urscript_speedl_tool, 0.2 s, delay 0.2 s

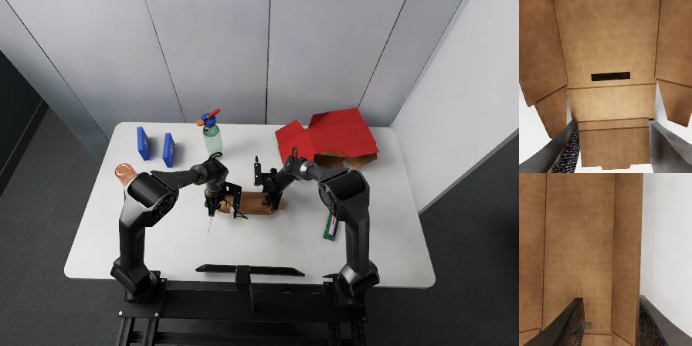R 22 962 472, -41 91 -3, 0 3 100, 34. L -164 961 453, -15 99 1, -2 0 -100, 46. Camera 978, 0 86 51, 100 0 0

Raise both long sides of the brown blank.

speedl(in_tool([0.000, -0.043, -0.006, 0.26, 0.06, 0.09]), a=5) # right
rq_move(0) # right
speedl(in_tool([0.000, 0.000, 0.000, 0.00, 0.00, 0.00]), a=5) # left
rq_move(149) # left
